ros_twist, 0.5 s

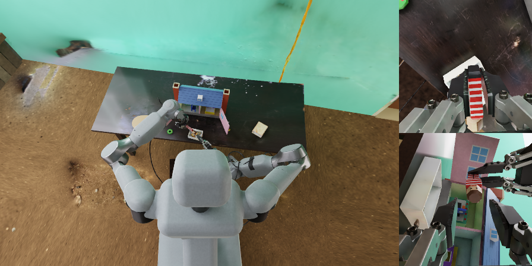R 463 6 76, 76 65 0, -13 16 98, 38. L 536 81 80, 18 -23 -96, 75 -60 28, 13. Camera -142 7 1274, 47 -1 -88, 0 -100 1

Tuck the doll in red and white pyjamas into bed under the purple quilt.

right_twist: {linear: {x: -0.001, y: 0.003, z: -0.002}, angular: {x: -0.07, y: -0.07, z: 0.04}}
right_gripper: {position: 0.038}
left_twist: {linear: {x: -0.006, y: -0.002, z: -0.013}, angular: {x: -0.03, y: 0.08, z: 0.04}}
left_gripper: {position: 0.000}
